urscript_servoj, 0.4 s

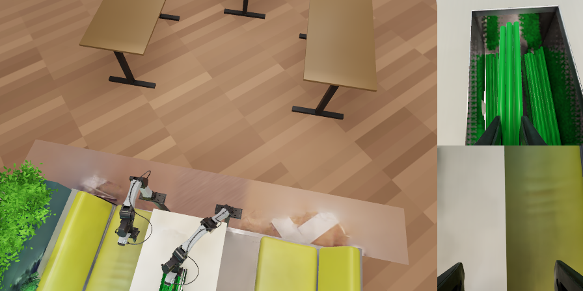R joints 5 84 95 -67 2 4, 356 -289 569, 57 0 -82, 0 -100 0, 68. L joints -33 134 134 -49 -20 -22, 537 33 471, 71 -4 -71, -6 -100 0, 16. Camera 407 311 2421, -41 -8 -91, -19 98 0
servoj([0.0794, 1.4595, 1.6664, -1.1731, 0.0423, 0.0690]) # right
rq_move(78) # right
servoj([-0.5686, 2.3364, 2.3305, -0.8467, -0.3552, -0.3851]) # left
rq_move(214) # left

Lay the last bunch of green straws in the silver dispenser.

servoj([-0.5949, 2.4945, 2.6508, -1.0054, -0.4365, -0.4039]) # left
rq_move(216) # left
